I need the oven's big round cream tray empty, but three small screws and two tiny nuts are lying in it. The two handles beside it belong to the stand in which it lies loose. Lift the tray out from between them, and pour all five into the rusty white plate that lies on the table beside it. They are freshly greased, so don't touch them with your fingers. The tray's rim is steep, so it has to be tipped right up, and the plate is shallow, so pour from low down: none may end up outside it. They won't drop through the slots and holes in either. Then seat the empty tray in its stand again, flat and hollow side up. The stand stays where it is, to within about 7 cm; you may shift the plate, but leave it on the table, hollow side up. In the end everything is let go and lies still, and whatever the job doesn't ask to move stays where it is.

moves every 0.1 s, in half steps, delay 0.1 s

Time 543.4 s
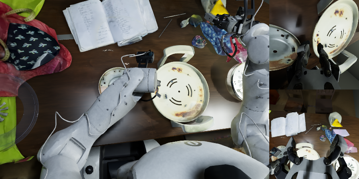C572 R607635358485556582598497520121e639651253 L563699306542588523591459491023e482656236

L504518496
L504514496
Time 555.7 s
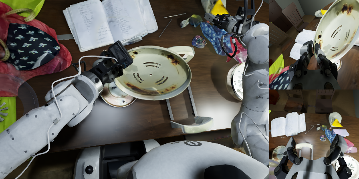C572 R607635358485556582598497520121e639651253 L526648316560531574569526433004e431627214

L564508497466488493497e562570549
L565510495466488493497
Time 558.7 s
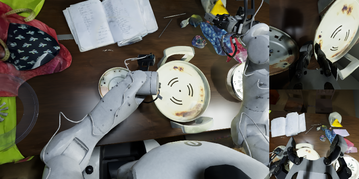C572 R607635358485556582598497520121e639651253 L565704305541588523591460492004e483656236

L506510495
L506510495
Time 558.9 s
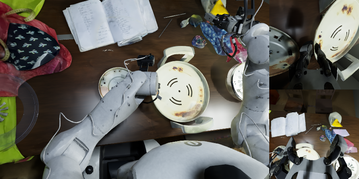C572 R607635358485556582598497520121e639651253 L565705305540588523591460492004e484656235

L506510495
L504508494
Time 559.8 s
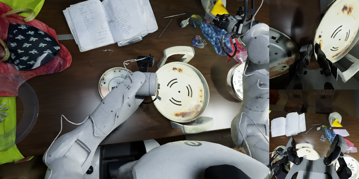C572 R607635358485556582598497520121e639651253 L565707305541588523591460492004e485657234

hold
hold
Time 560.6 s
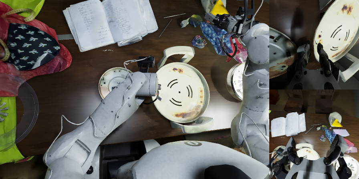C572 R607635358485556582598497520121e639651253 L566707304541588522591460492022e485657234

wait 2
L494482502
L488462503
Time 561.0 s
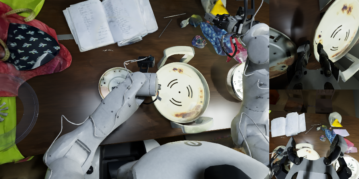C572 R607635358485556582598497520121e639651253 L566706304541588522591459492022e485657234

L477430508
L471412510
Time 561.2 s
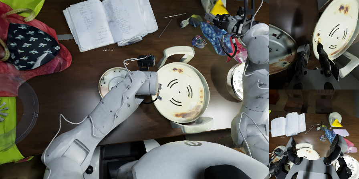C572 R607635358485556582598497520121e639651253 L565702304541589521591459492022e483656235

L471400512
L469400510
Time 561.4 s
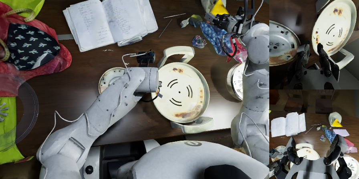C572 R607635358485556582598497520121e639651253 L562693304541589521591459492022e480654238

L481438511
L491478509
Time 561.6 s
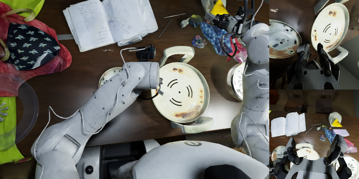C572 R607635358485556582598497520121e639651253 L559684304542588521591459492022e478652241

hold
hold
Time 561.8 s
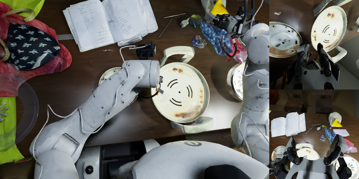C572 R607635358485556582598497520121e639651253 L559683305542588522591459491022e477652242

hold
hold
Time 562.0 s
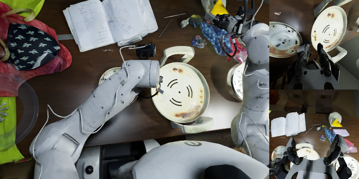C572 R607635358485556582598497520121e639651253 L559683305541588522591459491022e477652242

hold
hold
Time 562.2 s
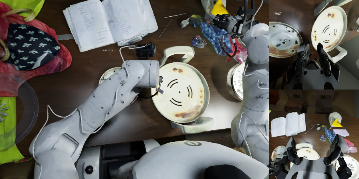C572 R607635358485556582598497520121e639651253 L559683305541588522591460491022e477652242

hold
hold
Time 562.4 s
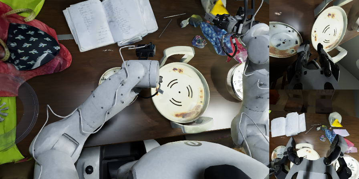C572 R607635358485556582598497520121e639651253 L559683305541588522591460491022e477652242

hold
hold
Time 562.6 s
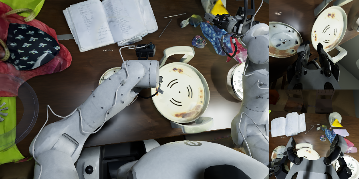C572 R607635358485556582598497520121e639651253 L559683305541588522591460491022e477652242

hold
hold
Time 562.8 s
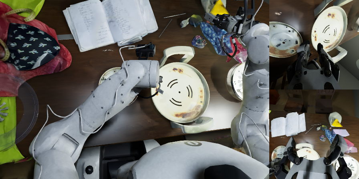C572 R607635358485556582598497520121e639651253 L559683305541588522591460491022e477652242

done
